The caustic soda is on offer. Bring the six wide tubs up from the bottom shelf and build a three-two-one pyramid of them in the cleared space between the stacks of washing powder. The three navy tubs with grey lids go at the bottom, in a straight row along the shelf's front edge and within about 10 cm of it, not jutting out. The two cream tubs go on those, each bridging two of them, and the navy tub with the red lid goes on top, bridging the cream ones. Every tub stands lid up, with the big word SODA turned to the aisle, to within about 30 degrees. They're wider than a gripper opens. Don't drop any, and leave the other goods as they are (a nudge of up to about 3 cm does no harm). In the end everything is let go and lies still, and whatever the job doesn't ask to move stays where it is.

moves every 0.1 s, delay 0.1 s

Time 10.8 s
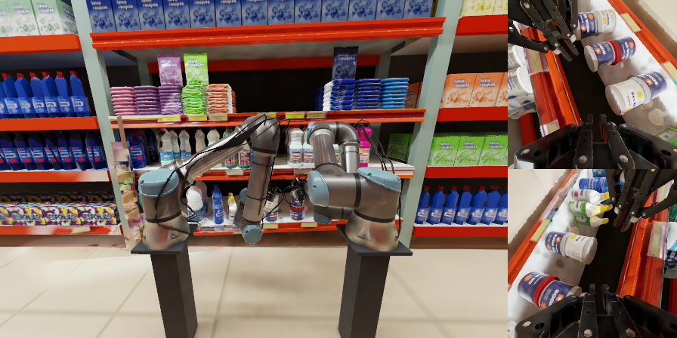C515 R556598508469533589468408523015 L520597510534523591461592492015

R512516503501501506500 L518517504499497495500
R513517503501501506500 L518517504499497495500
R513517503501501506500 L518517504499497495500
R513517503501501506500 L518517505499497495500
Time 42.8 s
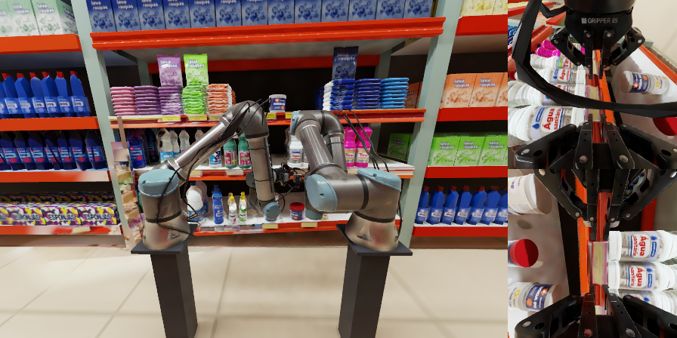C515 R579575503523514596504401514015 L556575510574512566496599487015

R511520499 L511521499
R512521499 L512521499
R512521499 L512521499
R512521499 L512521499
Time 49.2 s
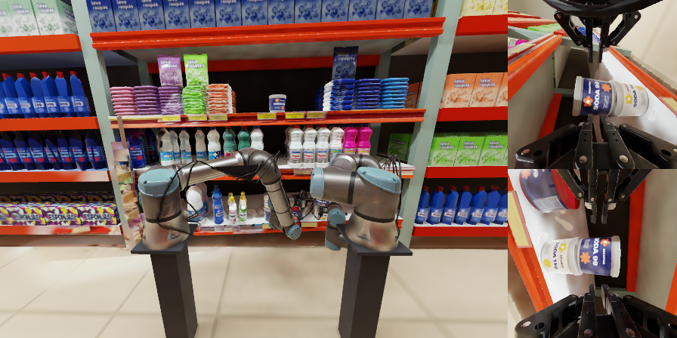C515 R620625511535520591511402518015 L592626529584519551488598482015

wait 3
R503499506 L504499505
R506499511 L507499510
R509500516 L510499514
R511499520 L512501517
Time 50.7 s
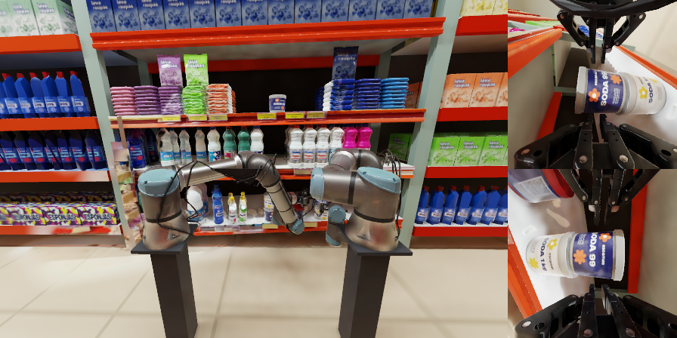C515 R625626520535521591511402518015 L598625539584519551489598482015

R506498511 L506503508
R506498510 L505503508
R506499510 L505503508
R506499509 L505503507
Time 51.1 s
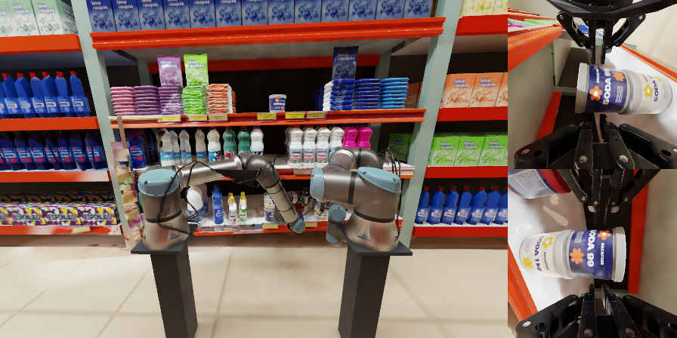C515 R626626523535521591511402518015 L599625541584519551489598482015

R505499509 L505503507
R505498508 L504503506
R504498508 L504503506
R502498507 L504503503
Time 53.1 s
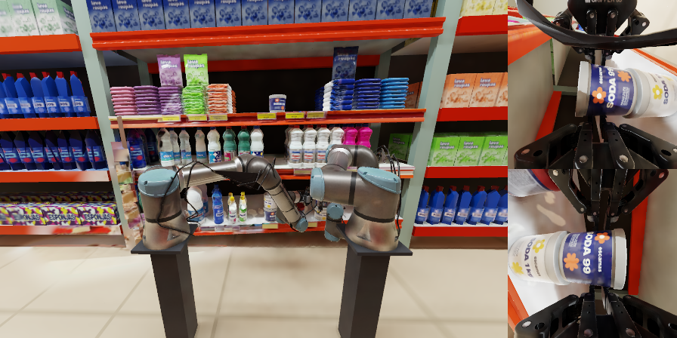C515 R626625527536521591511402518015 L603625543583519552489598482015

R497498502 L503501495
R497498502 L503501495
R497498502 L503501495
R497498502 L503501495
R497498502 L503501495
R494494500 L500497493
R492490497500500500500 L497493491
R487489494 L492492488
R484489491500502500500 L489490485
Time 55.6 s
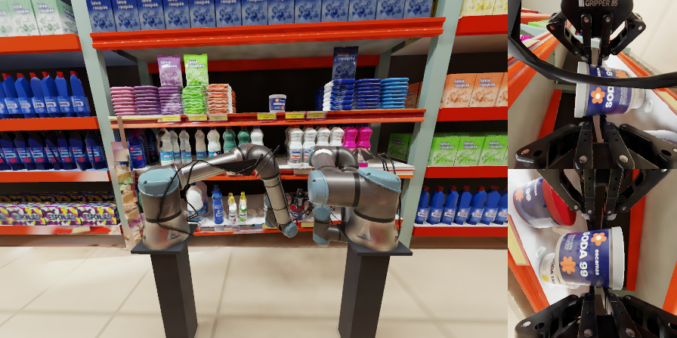C515 R609622513541523588512403519015 L585623528581521554488597480015

R482494486500497499500 L485491480
R482493486500497500500 L486490480500498499500
R483492487500496500500 L486489480500498499500
R483492487500496500500 L486488480500497499500
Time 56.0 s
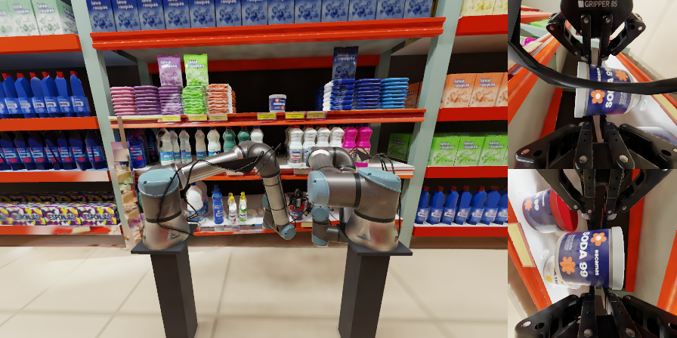C515 R605620510540523589511403520015 L581622524580521556488597480015

R483491487500496500500 L486487481
R483490488500495500500 L486487481500497499500
R483488488500495500500 L486485481
R483487488501495500500 L486484481501497499500
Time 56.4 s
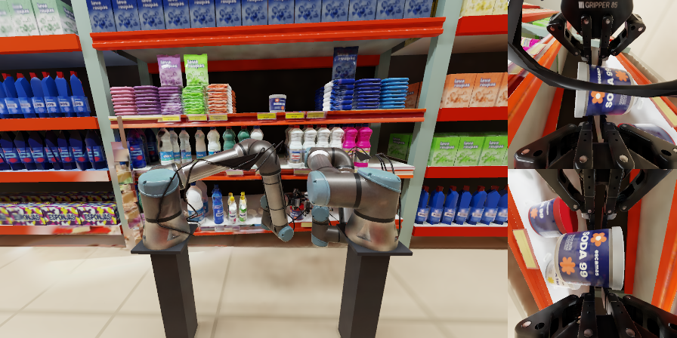C515 R602618507538523590511403520015 L577620520579521558489597479015

R479481485501494499500 L481478478501496499500
R475476483501493499500 L476473475501495499500
R467468481501491499500 L468465472501493499500
R462461480501489499500 L461458470501491499500
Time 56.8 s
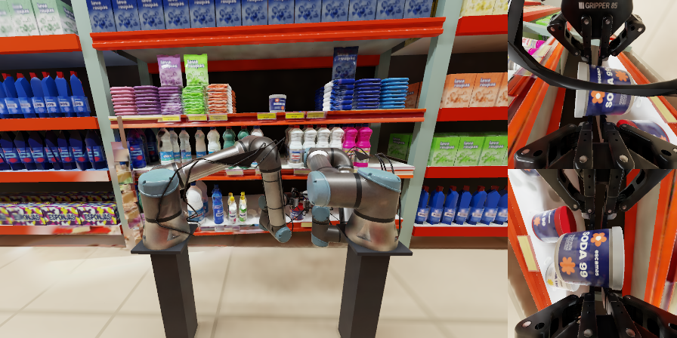C515 R597615503534522591510403520015 L572616516576520561490597480015

R454453484501488499500 L453450471501490499500
R449447487501487499500 L447445473501489499500
R442441493501487499500 L441440478501489499500
R438437497501487500500 L437436483501489499500
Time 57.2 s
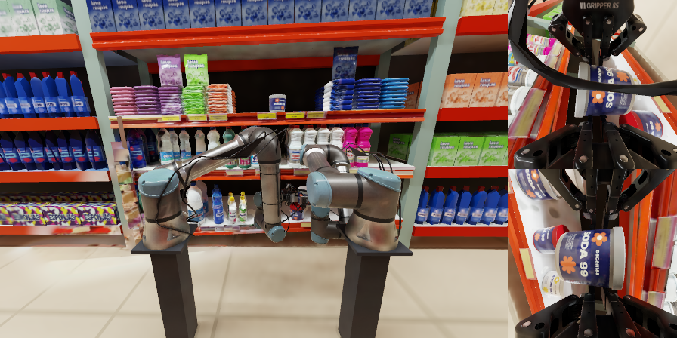C515 R588604499526521594507402520015 L561605509571520568492598480015

R451451499500490500500 L451449488500491499500
R451449501500492500500 L452447492500493499500
R451446502500493500500 L453444494500494499500
R453440503500494500500 L454438496500495499500
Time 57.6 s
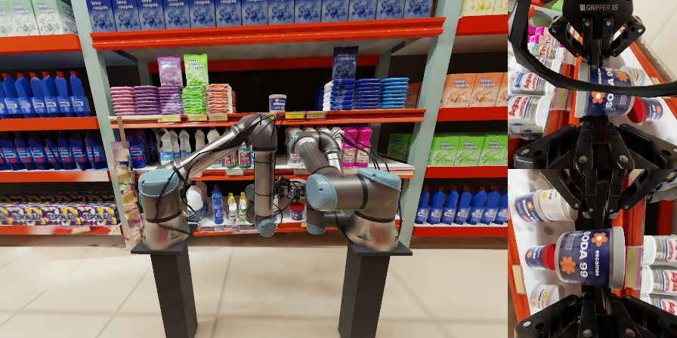C515 R575591499518521596505402520015 L548592506565519574494598480015

R454435503500495500500 L456434497500496499500
R460433503500495500500 L462433497500496499500
R466433503500496500500 L469433498500497499500
R475435502500495500500 L477435497500496499500
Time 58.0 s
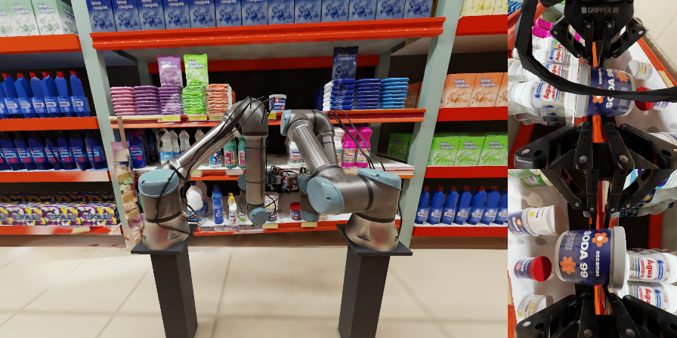C515 R565577500514521597504402521015 L537577506562519576496598479015

R481436502500494500500 L484436496500496499500
R489436502500493500500 L491436495500495500500
R494436502500492500500 L496436495500494500500
R500435503500490500500 L502435494500493500500
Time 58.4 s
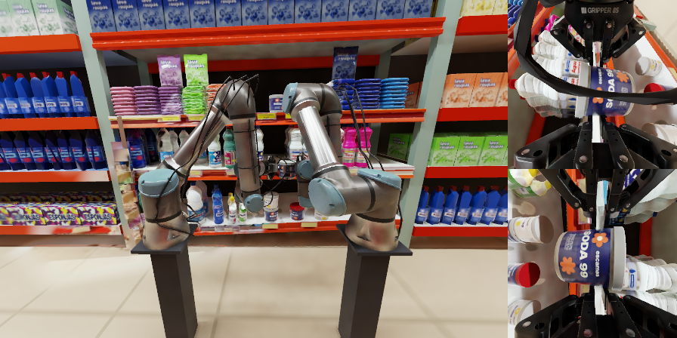C515 R561561500511521597503402521015 L533562505558518579497598479015

R504434503501489500500 L506434493500492500500
R507433503501489500500 L510432493500492500500
R510431503501488500500 L512431492500491499500
R512430502501489500500 L515429493501491499500
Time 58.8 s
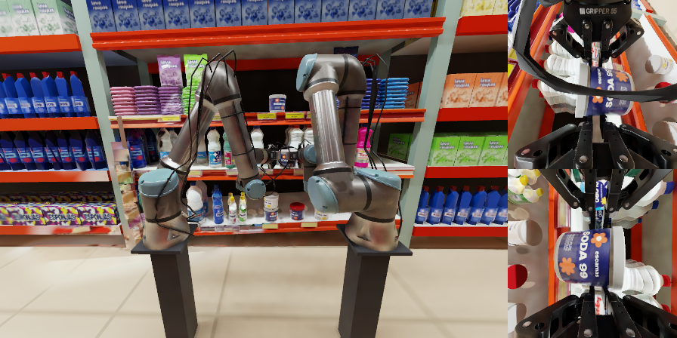C515 R562546502503521598502402521015 L534546504553519583498598479015

R514429502501489500500 L517428492501491499500
R515429501501489500500 L519427493501491499500
R516428501501489500500 L520426493501491500500
R516427500501489500500 L520425493500491500500
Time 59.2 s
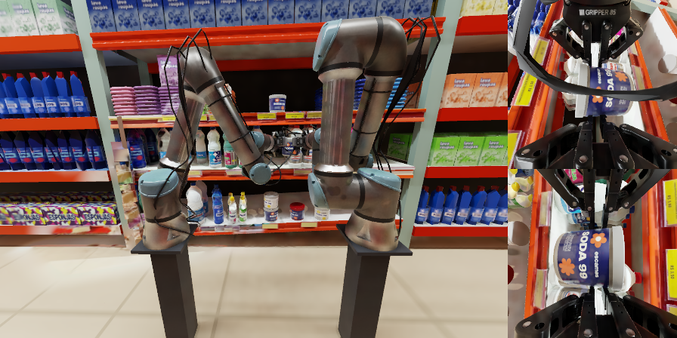C515 R566529503495520598500402521015 L537530503546518587500598480015

R516426500501490500500 L520424493500492500500
R516424500501491500500 L520423493500492500500
R516422500501491500500 L520422493500493499500
R516419499500492500500 L520419493500493499500
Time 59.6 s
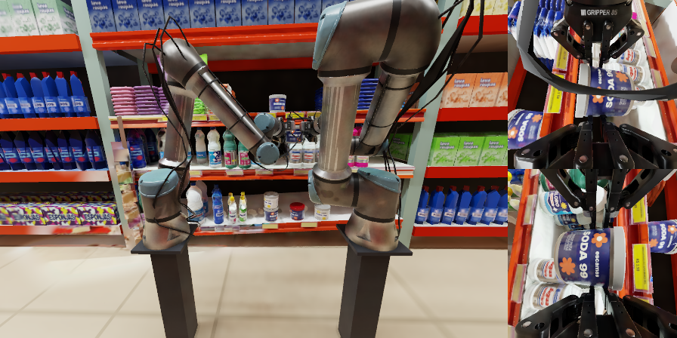C515 R570512504487520597499402520015 L542512502539518590501598480015

R516416499500492500500 L521416494500493499500
R516413499500492499500 L520414494500493500500
R516411499500492499500 L520412495500493500500
R511431498500494499500 L515432496499495500500
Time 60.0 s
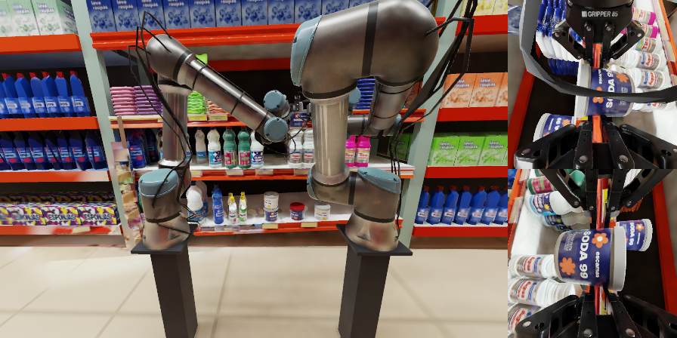C515 R575493504481520596497402520015 L547493500533517593503598480015

R509437498500495500500 L513438496499496500500
R507442498500495500500 L512443497499497499500
R506449499500496500500 L510451497
R505455499500496500500 L509457498499498499500
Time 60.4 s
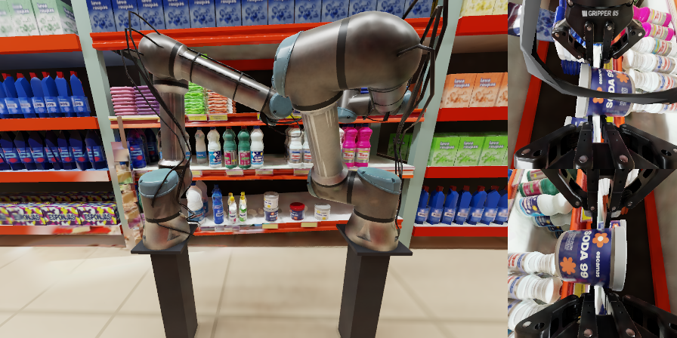C515 R578477504478521595496402521015 L551477500529518594504598480015

R502467499500497500500 L507470498
R500478499 L505481499
R499487499 L503489499
R498493499 L502495499
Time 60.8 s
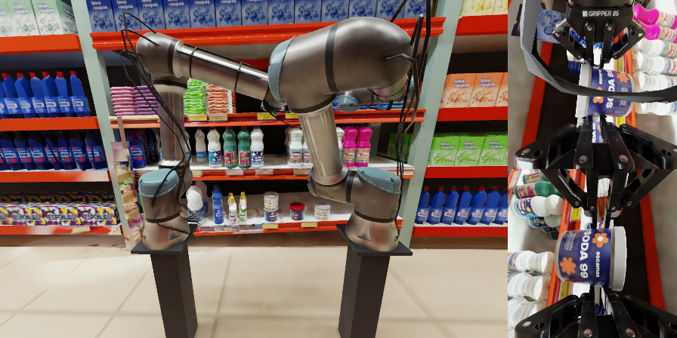C515 R580469504476521595496402521015 L552468499528518594504598480015

R497495498 L501497499
R497497498
R497497498
R497497498
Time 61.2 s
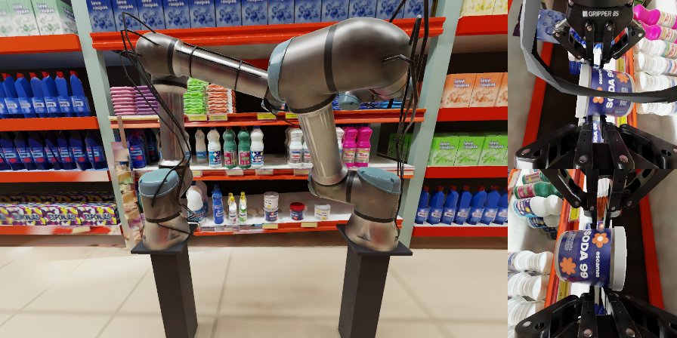C515 R580468504476522595496402521015 L552468499528518594504598480015

R497498499
R497498505 L501500506
R497498511 L501501512
R498499516 L502501518
R498500520 L502502522
R498500522 L502503523
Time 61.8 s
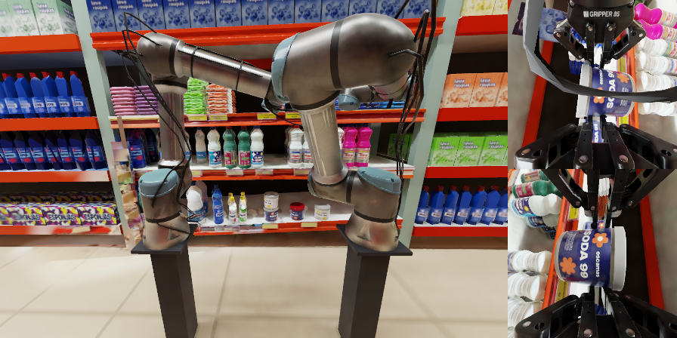C515 R580468507475521595496402521015 L552467501528518594505598480015

R498500523 L502503524
R498500524 L502503525
R498499521 L503502522
R498499521 L503502522
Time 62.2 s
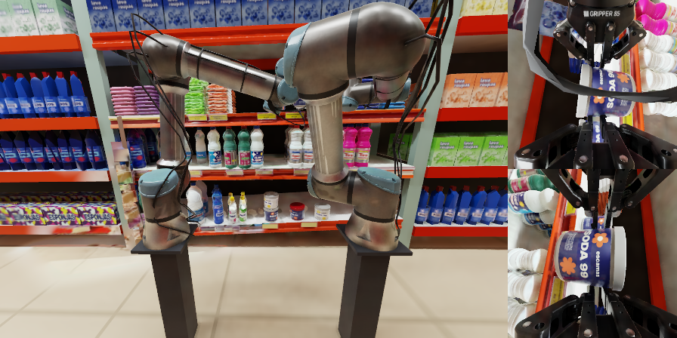C515 R580468512475521595496402521015 L553468507528518594505598480015

R498499521 L503502522
R498499522 L503502523
R498499523 L503502524
R497499523 L502502525
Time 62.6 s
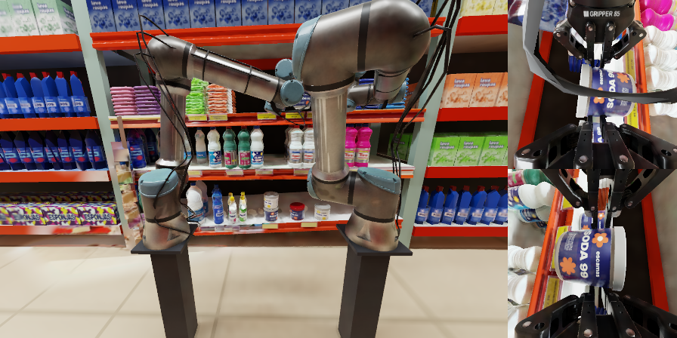C515 R581468517476522595496402521015 L553468512528518594505598480015

R497499524 L502502525
R497499524 L502502525
R497499521 L502502522
R497499521 L503501522
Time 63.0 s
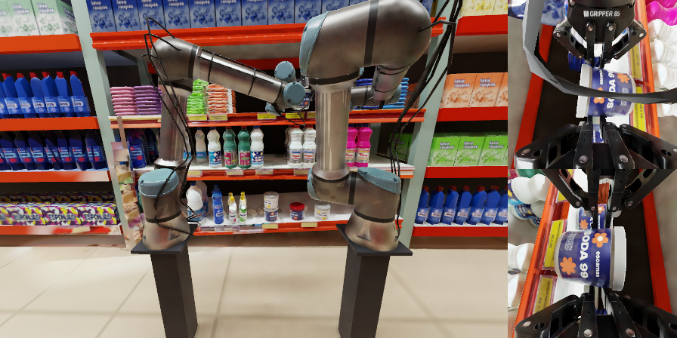C515 R581469523476522595496402521015 L553468518528518594505598480015

R498499521 L503501522
R498498522 L503501523
R498498523 L503501524
R497498522 L503501523
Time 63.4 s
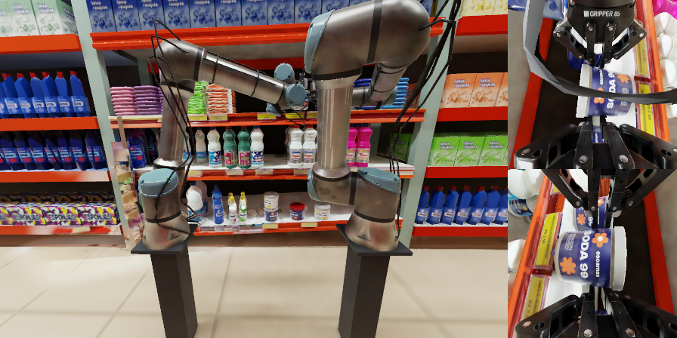C515 R581469529476521595496402521015 L553468524528518594505598480015

R497498521 L503501522
R497498519 L503501520
R497498517 L503501518
R497498516 L503501517
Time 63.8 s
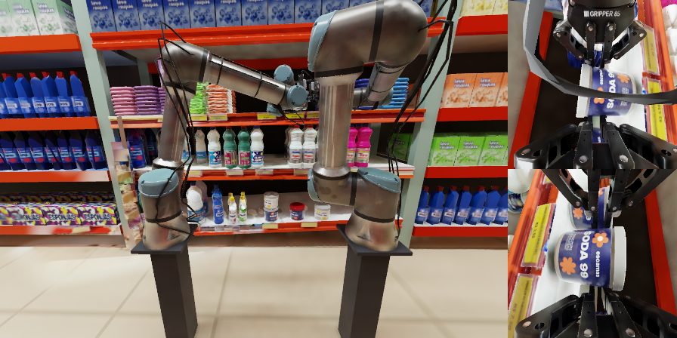C515 R581469534476522595496402521015 L553468529527518594505598480015

R497498512 L502501513
R497499511 L502501512
R496499510 L502502511
R496500509 L502502510
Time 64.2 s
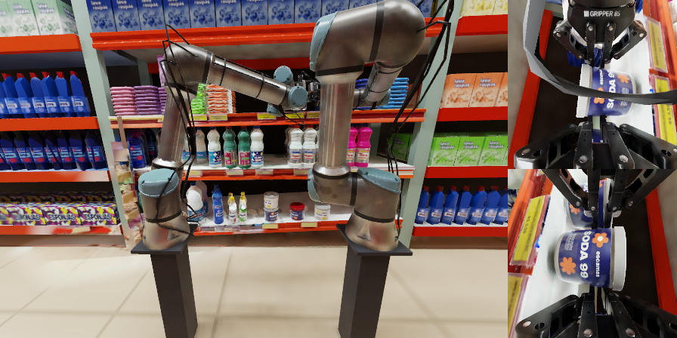C515 R581469538476521595496402521015 L554468533527518594505598480015

R497500509 L502502510
R497500508 L502502509
R497501506 L503503507
R497501505 L502504506
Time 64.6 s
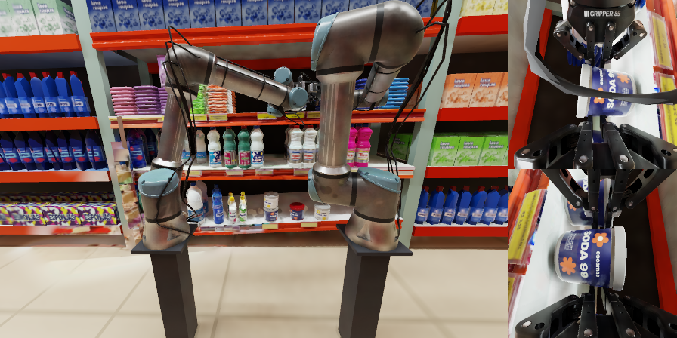C515 R581469540476521595496402521015 L554469535527518594505598479015

R496502504 L502505504
R496503503 L502505504
R496503502 L502505503
R496502501 L502505502
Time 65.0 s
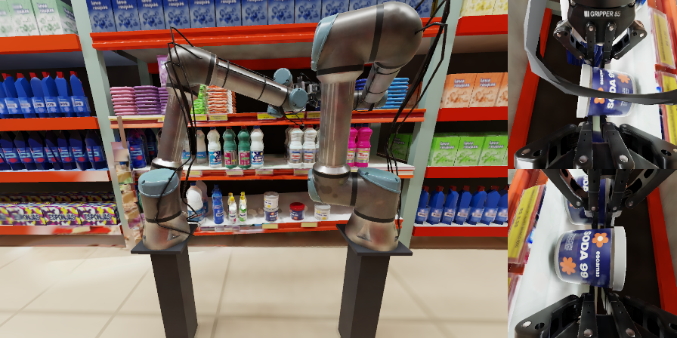C515 R581470541476521595496402521015 L554469536527518594505598480015

R496502500 L502505502
R496502500 L502505501
R496503500 L502506501
R496504499 L502506500
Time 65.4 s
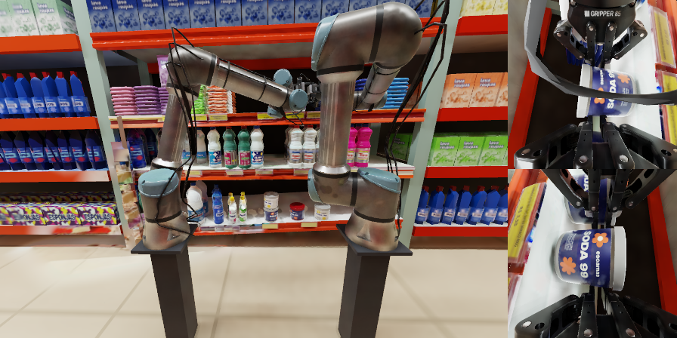C515 R581470542476521595496402521015 L554470537527518594505598480015

R496504499 L502507500
R496504499 L502507500
R496504499 L502507500
R496504499 L502507500
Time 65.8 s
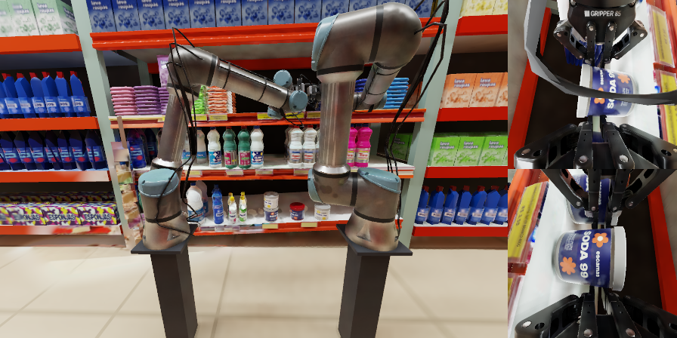C515 R581471542476521595496402521015 L554471537527518594505598480015

R496504499 L502506500
R496503499 L502506499
R497503499 L502506500
R497503499 L502506500
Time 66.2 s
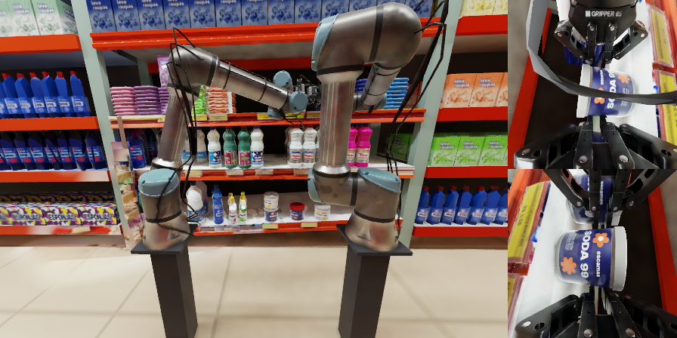C515 R581472542476521595496402521015 L554471537528518594505598480015

R497502499 L502505500
R497502499 L503505500
R497501499 L503505500
R497501499 L503505500
R497501499 L502505500
R497501499 L502505500
R499500499 L500504499
R501499500 L498503499
R503499498 L497503496
R504499496 L496501494
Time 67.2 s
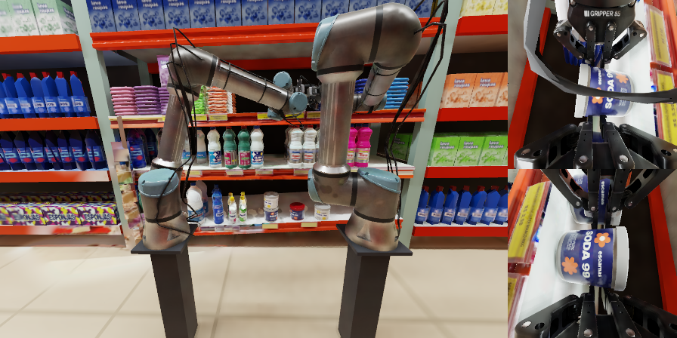C515 R581472542475521595496402521015 L554472537528518594505598480015

R506499492 L497500490
R507499488 L498499487
R507500483 L499499483
R507500480 L501500480
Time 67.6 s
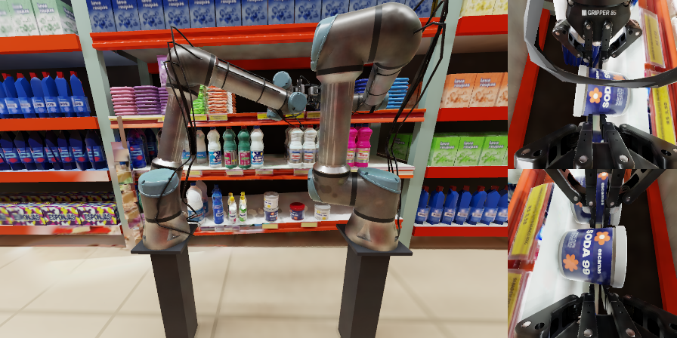C515 R582472540475521594496402521015 L553473535528519594504598479015

R506500478 L500500478
R506500476 L500500478
R504501475500502499500 L498501478
R503501475 L496501478500501500500
